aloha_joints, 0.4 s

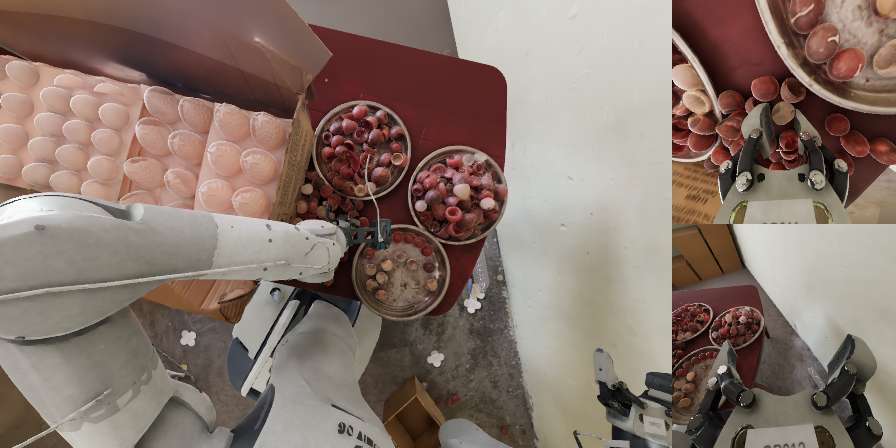R joints -80 -58 121 -130 -35 -8 79, 456 -350 297, 92 25 -29, 25 -97 -2, 126. L joints 155 56 -124 -117 -7 11 -23, 373 145 20, 25 -23 -94, -85 -52 -10, 28. Camera 389 200 704, -3 -2 -100, 53 -85 0
[2.709, 0.985, -2.158, -2.049, -0.128, 0.190, -0.403, 0.23, -1.391, -1.005, 2.107, -2.269, -0.605, -0.134, 1.386, 1.00]

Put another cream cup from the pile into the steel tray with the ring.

[2.673, 0.968, -2.160, -2.074, -0.137, 0.183, -0.423, 0.18, -1.391, -1.005, 2.107, -2.269, -0.605, -0.134, 1.386, 1.00]
